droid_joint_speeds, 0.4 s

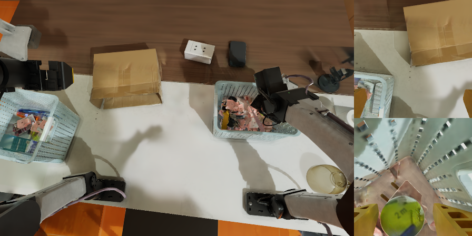R joints 17 92 57 -40 25 47, 328 -283 77, 35 -33 -88, -56 -82 8, 54. L joints 14 76 99 -83 7 12, 277 358 320, 51 1 -86, 1 -100 0, 94. Camera 53 0 719, 31 6 -95, 8 -100 -4

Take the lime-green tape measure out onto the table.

[-0.02, 0.01, -0.04, 0.06, -0.01, -0.03, 0.43, 0.00, 0.00, 0.00, 0.00, 0.00, 0.00, 0.00]
